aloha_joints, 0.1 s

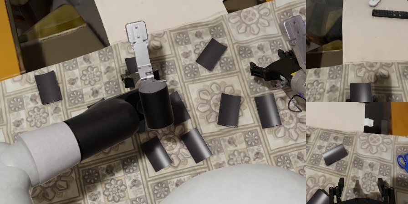R joints -12 53 2 -116 62 49 -15, 451 -306 100, 70 14 -70, 20 -98 0, 69. L joints -72 11 104 -79 -122 -1 64, 521 0 36, 63 3 -78, 3 -100 -1, 48. Camera 110 61 1080, 30 -7 -95, -23 -97 0
[-1.251, 0.185, 1.812, -1.377, -2.133, -0.020, 1.122, 0.69, -0.210, 0.917, 0.035, -2.031, 1.080, 0.852, -0.268, 1.00]

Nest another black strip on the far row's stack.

[-1.274, 0.296, 1.817, -1.473, -2.123, -0.023, 1.112, 0.51, -0.210, 0.917, 0.035, -2.031, 1.080, 0.852, -0.268, 1.00]
